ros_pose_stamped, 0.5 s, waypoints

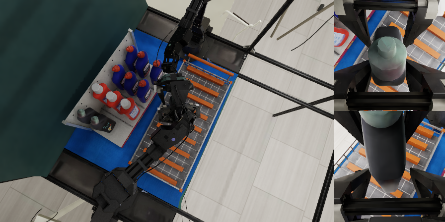R -77 -22 275, -39 71 -59, 87 49 2, 62. L -101 4 323, 27 -35 -90, -84 -54 -4, 41. Camera -139 164 1029, 9 -19 -98, -90 -44 0
right_pose: {position: {x: -0.0765, y: -0.0222, z: 0.2749}, orientation: {x: -0.446, y: -0.774, z: -0.234, w: 0.385}}
right_gripper: {position: 0.0619}
left_pose: {position: {x: -0.1012, y: 0.0039, z: 0.3229}, orientation: {x: 0.851, y: -0.474, z: 0.208, w: 0.090}}
left_gripper: {position: 0.0414}

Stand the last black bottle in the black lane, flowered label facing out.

right_pose: {position: {x: -0.0591, y: -0.0645, z: 0.2935}, orientation: {x: -0.454, y: -0.783, z: -0.222, w: 0.364}}
right_gripper: {position: 0.0623}
left_pose: {position: {x: -0.0946, y: 0.0671, z: 0.3399}, orientation: {x: 0.821, y: -0.529, z: 0.183, w: 0.114}}
left_gripper: {position: 0.0000}
